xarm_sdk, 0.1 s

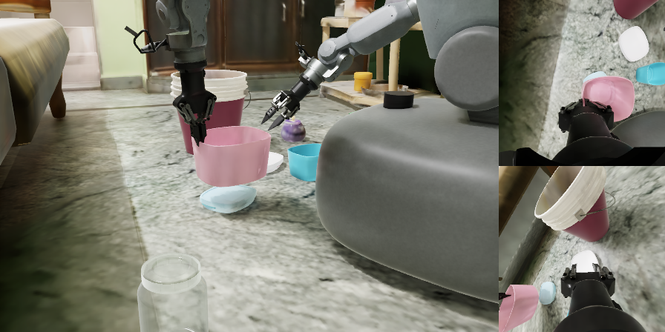R 593 -138 119, 42 56 -72, 13 -82 -56, 49. L 413 286 170, -1 -9 -100, -22 -97 9, 5. Camera -342 909 448, 66 -68 -32, -72 -70 0
right.set_servo_cartesian([593.3, -137.8, 119.4, -141.8, -24.4, -8.7])
right.set_gripper_position(429)
left.set_servo_cartesian([413.3, 286.0, 170.1, 174.9, -0.3, -12.9])
left.set_gripper_position(40)

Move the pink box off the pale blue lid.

right.set_servo_cartesian([593.0, -137.7, 119.2, -141.8, -24.4, -8.7])
right.set_gripper_position(423)
left.set_servo_cartesian([381.0, 301.6, 161.9, 174.8, 0.3, -18.4])
left.set_gripper_position(0)
